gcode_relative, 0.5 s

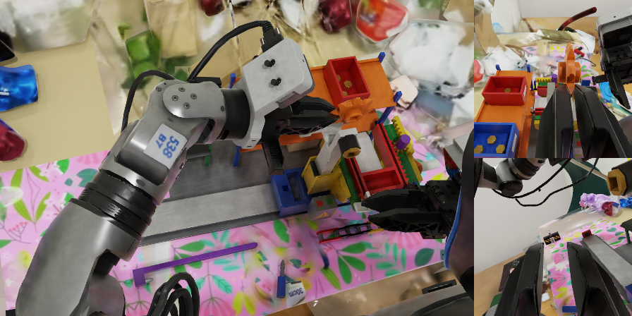R 169 -65 171, 19 97 12, 91 -13 -39, 18. L 265 -28 234, -5 -96 -28, -100 5 0, 6. Camera 20 194 715, 40 -21 -89, -28 -95 10

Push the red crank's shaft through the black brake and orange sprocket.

T1 G91 G1 X8.1 Y-25.3 Z-1.6 A-3.8 B6.3 C-7.1 S19.2
T2 G91 G1 X0.2 Y-0.1 Z-4.3 A0.0 B0.0 C0.0 S0.0
